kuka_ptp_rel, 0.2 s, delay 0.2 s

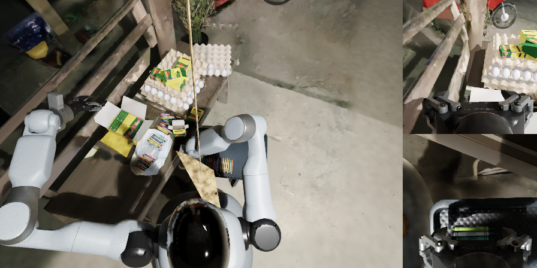R joints -133 -91 63 97 113 -40 2, 404 -36 -76, 3 -10 -99, 96 -26 6, 102. L joints 95 26 -54 -76 -98 30 30, 655 439 321, 74 -33 -58, -40 -92 2, 102. Camera 6 -18 1156, 43 -3 -90, -10 -99 -2

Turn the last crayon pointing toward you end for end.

R: PTP_REL {A1 3.27, A2 0.43, A3 1.03, A4 1.41, A5 0.64, A6 -1.34, A7 -1.39}
